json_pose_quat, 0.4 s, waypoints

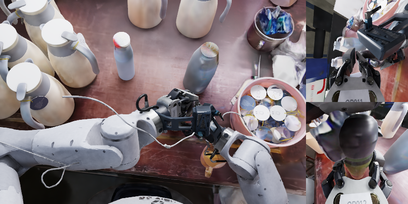R 401 -42 136, 53 84 -12, 85 -53 0, 74. L 404 -65 239, 66 -65 -37, -61 -17 -78, 0. Camera 142 26 874, 34 1 -94, 12 -99 3
{"right": {"position": [0.401, -0.042, 0.136], "rotation": [0.319, -0.655, -0.363, -0.580], "gripper": 0.074}, "left": {"position": [0.404, -0.065, 0.239], "rotation": [0.060, -0.523, 0.643, -0.556], "gripper": 0.000}}

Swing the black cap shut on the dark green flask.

{"right": {"position": [0.399, -0.041, 0.126], "rotation": [0.319, -0.662, -0.365, -0.571], "gripper": 0.033}, "left": {"position": [0.398, -0.064, 0.217], "rotation": [0.052, -0.532, 0.655, -0.534]}}
